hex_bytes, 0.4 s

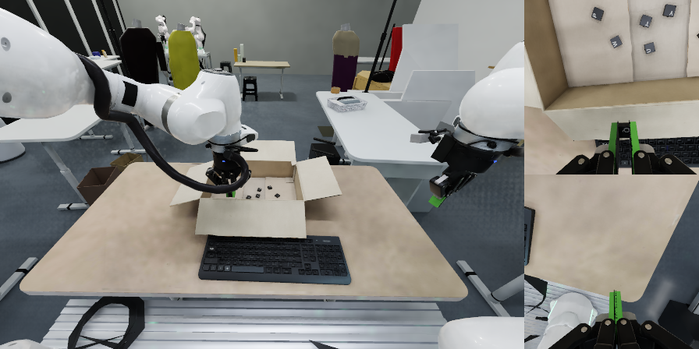R 452 361 366, 0 100 0, 94 0 34, 0. L -92 431 466, 0 100 3, 100 1 -6, 14. Camera 574, 1 61 79, 100 -2 0

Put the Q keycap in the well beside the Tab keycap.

800800800800800800FEC6DC7C988A7F5814455FFB
